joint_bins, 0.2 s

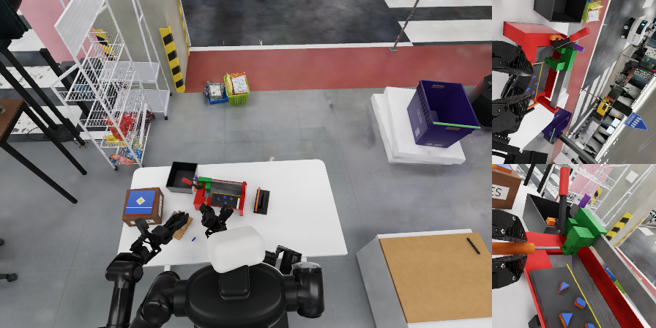R joints -28 -5 72 -90 -73 -22 -54, 486 164 118, 83 31 -47, -10 -74 -67, 16. L joints 37 32 35 -137 70 41 -20, 387 240 241, 76 -61 -24, -45 -75 49, 25. Camera -113 -26 1424, 55 -2 -84, -4 -100 0

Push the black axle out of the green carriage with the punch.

128 128 128 128 128 128 128 0 128 128 128 128 128 128 128 72
